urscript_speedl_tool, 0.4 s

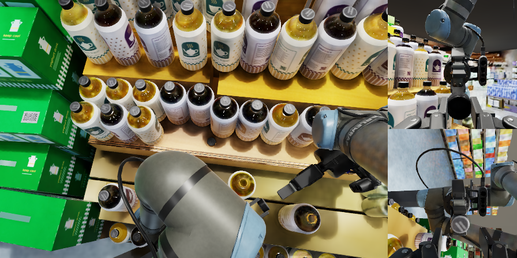R 164 636 48, -82 23 -53, -23 -97 -8, 49. L 110 650 16, 82 -24 53, 53 -5 -85, 30. Camera 966, -7 95 32, 100 7 0

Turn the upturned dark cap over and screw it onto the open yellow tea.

speedl(in_tool([-0.008, 0.002, 0.077, 0.00, 0.00, 0.00]), a=5) # right
rq_move(110) # right
speedl(in_tool([0.001, 0.000, 0.001, 0.00, 0.00, 0.00]), a=5) # left
rq_move(254) # left
